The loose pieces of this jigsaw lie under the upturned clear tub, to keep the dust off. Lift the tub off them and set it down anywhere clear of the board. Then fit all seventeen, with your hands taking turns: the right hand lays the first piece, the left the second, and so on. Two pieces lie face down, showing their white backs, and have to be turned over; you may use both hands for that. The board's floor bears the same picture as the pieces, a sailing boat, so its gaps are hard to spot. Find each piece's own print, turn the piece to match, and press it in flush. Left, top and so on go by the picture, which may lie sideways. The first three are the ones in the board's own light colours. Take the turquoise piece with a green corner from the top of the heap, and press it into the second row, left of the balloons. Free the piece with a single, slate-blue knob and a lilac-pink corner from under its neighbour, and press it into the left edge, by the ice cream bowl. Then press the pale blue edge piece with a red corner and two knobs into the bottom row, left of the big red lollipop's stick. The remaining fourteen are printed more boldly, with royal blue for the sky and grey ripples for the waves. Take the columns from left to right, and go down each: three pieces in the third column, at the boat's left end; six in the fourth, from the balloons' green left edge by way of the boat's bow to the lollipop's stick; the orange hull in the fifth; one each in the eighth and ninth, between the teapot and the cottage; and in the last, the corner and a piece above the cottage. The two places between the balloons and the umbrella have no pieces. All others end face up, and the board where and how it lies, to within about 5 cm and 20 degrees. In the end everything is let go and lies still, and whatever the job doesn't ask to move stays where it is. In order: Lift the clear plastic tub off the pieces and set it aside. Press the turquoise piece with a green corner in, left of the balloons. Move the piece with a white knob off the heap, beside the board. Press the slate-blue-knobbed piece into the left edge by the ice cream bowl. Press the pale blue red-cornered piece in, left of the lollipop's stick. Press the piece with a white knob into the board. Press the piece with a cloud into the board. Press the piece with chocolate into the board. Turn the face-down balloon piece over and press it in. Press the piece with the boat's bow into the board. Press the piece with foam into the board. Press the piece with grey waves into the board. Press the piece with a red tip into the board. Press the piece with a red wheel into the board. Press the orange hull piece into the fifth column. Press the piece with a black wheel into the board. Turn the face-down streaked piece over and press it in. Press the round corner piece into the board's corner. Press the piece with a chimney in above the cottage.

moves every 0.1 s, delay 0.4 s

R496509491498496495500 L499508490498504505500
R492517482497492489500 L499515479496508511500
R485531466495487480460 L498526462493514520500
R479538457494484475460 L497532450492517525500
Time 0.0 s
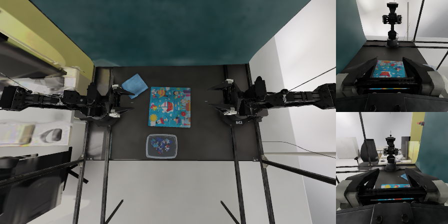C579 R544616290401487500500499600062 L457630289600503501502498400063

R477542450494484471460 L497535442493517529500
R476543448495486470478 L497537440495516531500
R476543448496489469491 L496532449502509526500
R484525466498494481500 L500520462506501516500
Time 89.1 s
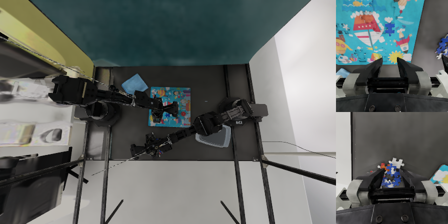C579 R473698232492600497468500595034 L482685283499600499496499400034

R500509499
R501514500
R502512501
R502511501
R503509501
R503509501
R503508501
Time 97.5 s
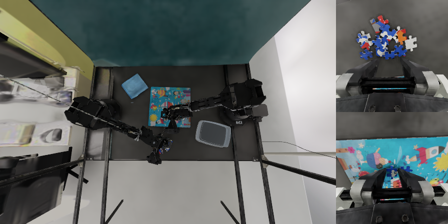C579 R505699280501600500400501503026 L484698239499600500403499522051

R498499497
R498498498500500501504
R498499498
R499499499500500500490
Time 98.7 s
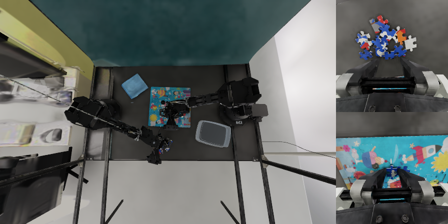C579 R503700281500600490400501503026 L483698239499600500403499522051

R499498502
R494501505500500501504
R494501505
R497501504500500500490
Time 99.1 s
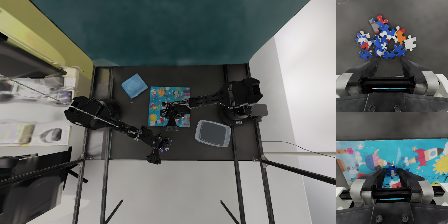C579 R505700279501600490400501503026 L483698239499600500403499522051

R499501504
R499500504500500500504
R500501504
R500501504500500500490
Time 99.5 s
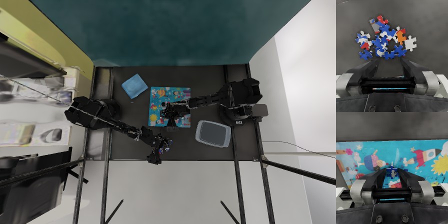C579 R503700279500600490400501502026 L483698239499600500403499522051

R500501504
R500501502500501500504
hold
R500500500500500500490
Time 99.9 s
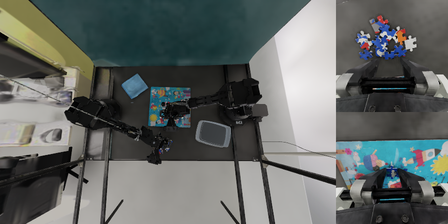C579 R503700279500600490400500502026 L483698239499600500403499522051

hold
R501500498500500500504
R501500495
R501500495500500500490
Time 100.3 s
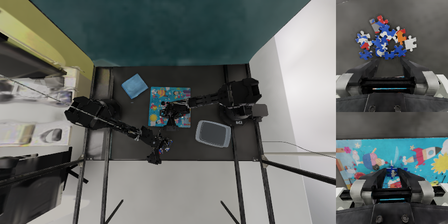C579 R503700280500600490400501502026 L483698239499600500403499522051

R501500497
R501500499500500500504
R501500502
R501500501500500500490
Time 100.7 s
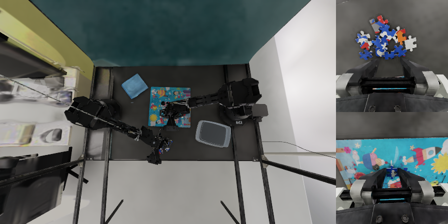C579 R503700280500600490400501503026 L483698239499600500403499522051

hold
R501500500500500500504
hold
R501500500500500500490
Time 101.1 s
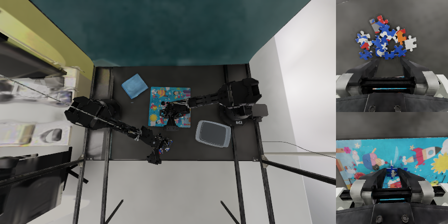C579 R503700280500600490400501503026 L483698239499600500403499522051

R506498498
R509496496500500500504
R508495496
R504494497500500501490
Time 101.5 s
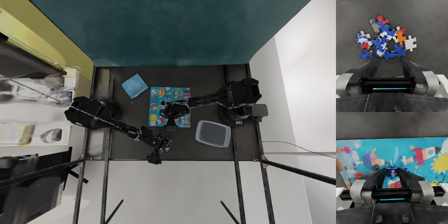C579 R503700280500600490400500503026 L483698239499600500403499522051

R497498499
R493501502500499500504
R493500502
R495500500500500500490
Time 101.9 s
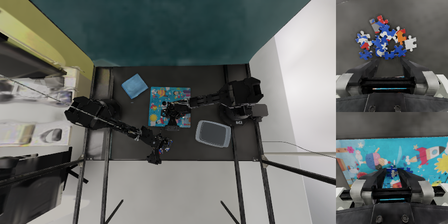C579 R505700280501600490400501503026 L483698239499600500403499522051

R497500501
R498500500500500500504
hold
R502497498500500500490
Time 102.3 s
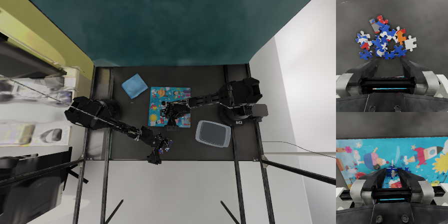C579 R504700280501600490400501503026 L483698239499600500403499522051

R506495495
R506496495500500500504
R505495497
R499498499500499501490
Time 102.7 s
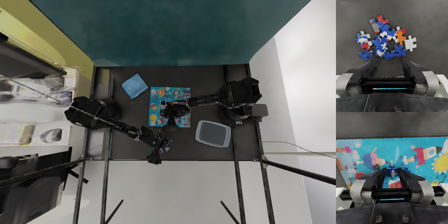C579 R503700280501600490400501503026 L483698239499600500403499522051

R494500501
R494500501500500501504
R496500500
R499500500500500500490
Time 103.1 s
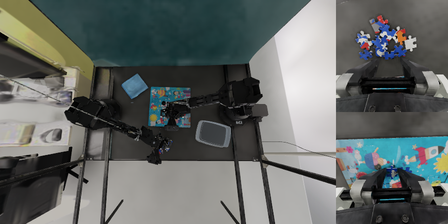C579 R504700280501600490400501503026 L483698239499600500403499522051

hold
R499500500500500500504
R500500498
R500500495500500500490
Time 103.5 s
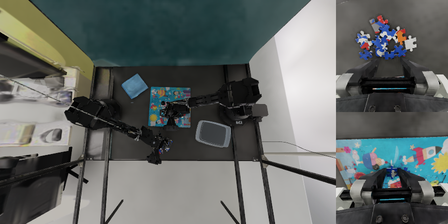C579 R503700280500600490400501503026 L483698239499600500403499522051

R500500495
R500500496500500500504
R500500499
R500500502500499500490
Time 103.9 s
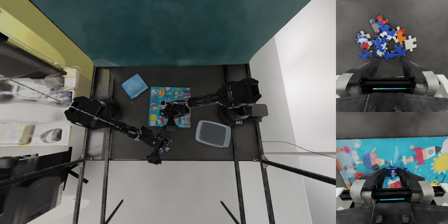C579 R503700280500600490400501503026 L483698239499600500403499522051

R500500502
R500500501500499500504
hold
R500500500500500500490
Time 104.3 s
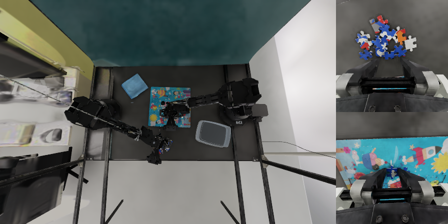C579 R503700280500600490400501503026 L483698239499600500403499522051

hold
R500500500500500500514
R500500500500500500510
R500500500500500500506
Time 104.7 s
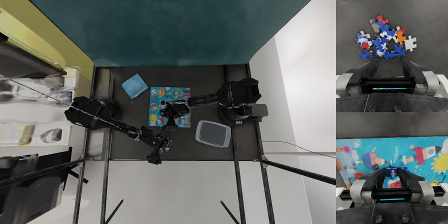C579 R503700280500600490400501503026 L483698239499600500403499522051

hold
hold
hold
hold
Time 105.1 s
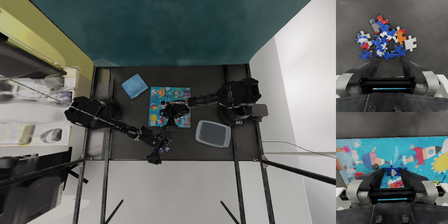C579 R503700280500600490400501503035 L483698239499600500403499522051

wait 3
R500499505506501500472 L500502498
R501499510512501500472 L501505497
R500499506509501500484 L501510498
R500499499504499500500 L501513498
R499501497 L499513499
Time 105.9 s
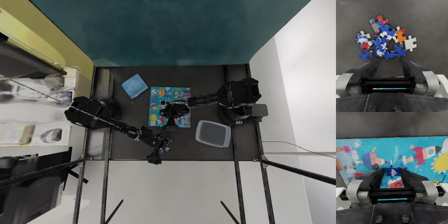C579 R503700281500600491400501503029 L483698239499600500403499522051

R500504497 L499510499
R500504497 L498508500
R500503497 L498507500
R500498497 L497507500
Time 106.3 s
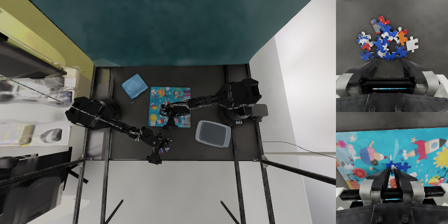C579 R503700284501600500400501504005 L484699239500600500403500522051

R500493497 L497507500
R500494497 L498505500
R500495497 L499503499
R499495497 L499502499
R499496497
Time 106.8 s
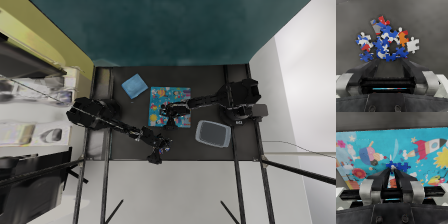C579 R503701284501600500400501504005 L484700239500600500403500522051

R499496497
R499496497
R499496497
R499496498
R499497499
R499498500
hold
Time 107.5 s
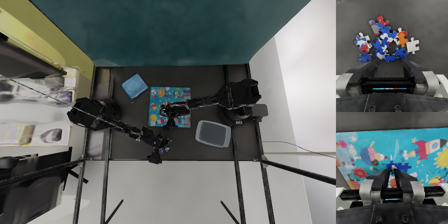C579 R503700284502600500400502504005 L484701239499600500403499522051

hold
hold
L500501500500500501482
L500501500500500501482
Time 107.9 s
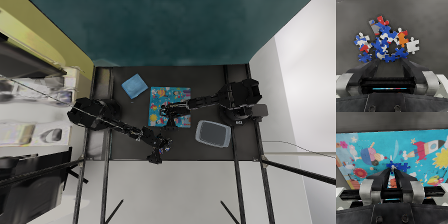C579 R503700283501600500400501504005 L484701239499600500403499522051

L499501500500499500490
L499501501
hold
L498501501
L498501501
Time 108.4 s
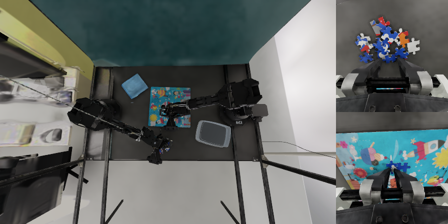C579 R503700283501600500400501504005 L484701238500600500403500522036

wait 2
L499489501
L499478501
L500471501
L504466500
L508471499498500497500
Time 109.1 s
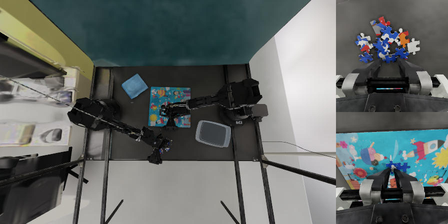C579 R503700283501600500400501504005 L484701238499600500402499522036

L509478499498500496500
L509483498498499496500
L509484499498499496500
L509485499498500496500
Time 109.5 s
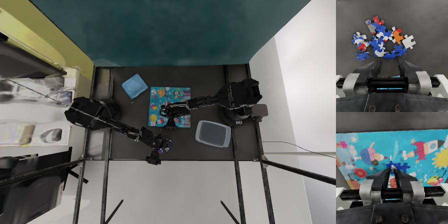C579 R503700283501600500400501504005 L481698239495600502403495522034

L509485499498500496500
L507488499498500497500
L504492500
L502496502
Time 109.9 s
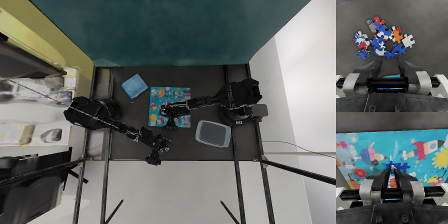C579 R503700283501600500400501504005 L482696239496600502403495522034

L502498502
hold
hold
hold
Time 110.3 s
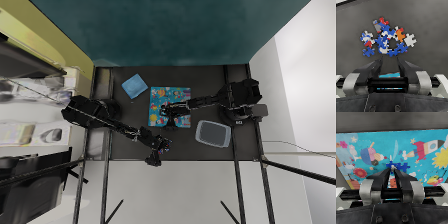C579 R503700283501600500400501504005 L483692238499600500403499522034

hold
hold
hold
hold
hold
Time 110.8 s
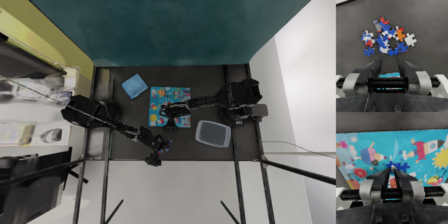C579 R503700283501600500400501504005 L484692238499600500403499523034

L497508501500496500518
L493515502500493500518
L491518504500492500510
L490519504501492501500
L492513503501495501500
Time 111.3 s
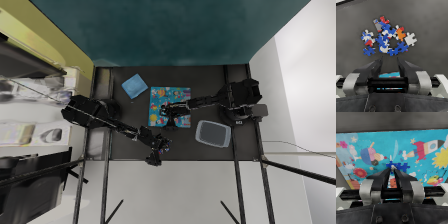C579 R503700283501600500400501504005 L484692238499600500402499522038

L494509502
L495507502
L495506502
L495506502
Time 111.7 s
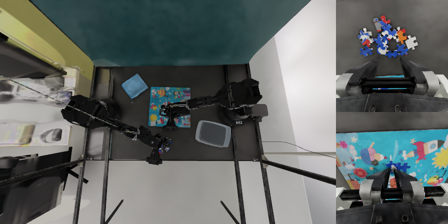C579 R503700283501600500400501504005 L483696239500600499401500513051

L495506502
L496505501
L497504501
L497504500
L498503499
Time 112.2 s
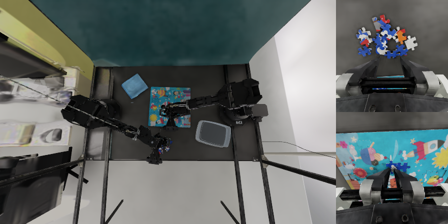C579 R503700283501600500400501504005 L482697239500600499401500512051

hold
hold
hold
hold
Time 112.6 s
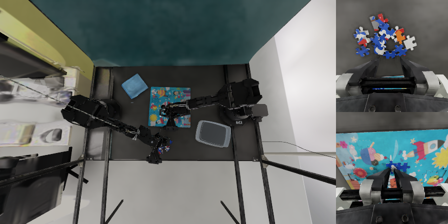C579 R503700283501600500400501504005 L481697240499600500401500512051

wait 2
R503484500 L500500500500508501500
R507469500 L500500500500516501500
R523463502501500500531 L500500500500529500481
R539465502501500499531 L501499499500538500481
R542478502501500498519 L500499500500543500489
R535487501 L499500501500545500500
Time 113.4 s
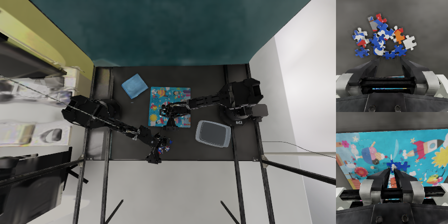C579 R504697283501600500400501504005 L481698240499600500402499518051

R522497501 L499499500500546500500
R511501501 L499499500500546500500
R506505500 L500498501500544500500
R505505500 L500498501500543499500
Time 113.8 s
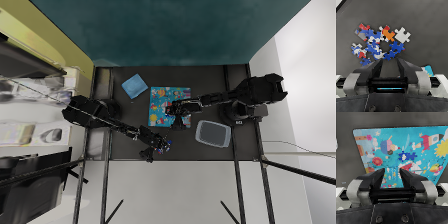C579 R514685284500600501400500504034 L481698240498600501422498562033

R505505500 L500498500500537499500
R504505500 L500497501500532500500
R503504500 L500496501500523500500
R502503500 L500496500499516499500
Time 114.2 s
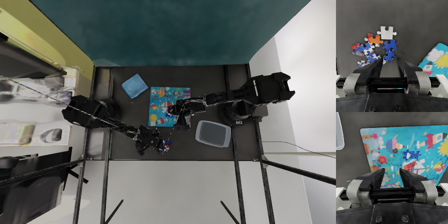C579 R517683284500600501400500504034 L481699240498600501463498593032

R501502500 L500496500499509499500
R501502500 L501495501500504499500
L501495500
L501495501
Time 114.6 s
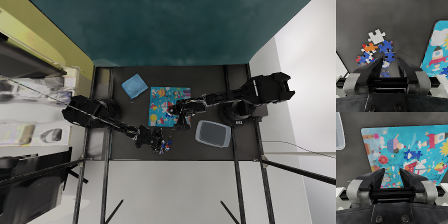C579 R518684284501600501400501504034 L481699240499600501506499600032

L501495500
L501495500
L501495500
L502495500
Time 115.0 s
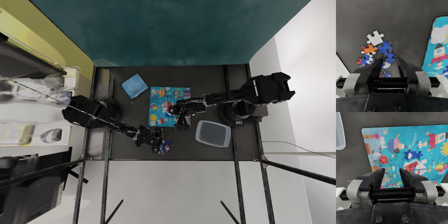C579 R518684284501600501400501504034 L480700240499600501511499599032

L501497500
L501498500
hold
hold
hold
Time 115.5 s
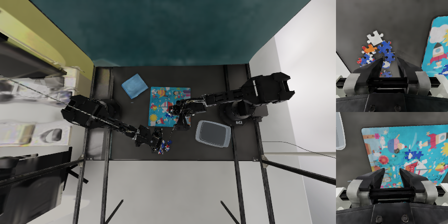C579 R518684284501600501400501504034 L480699240499600501512499599032

hold
L500502499
L500504499
L500508500
L500510500
L499510501
L497511502
L497509502
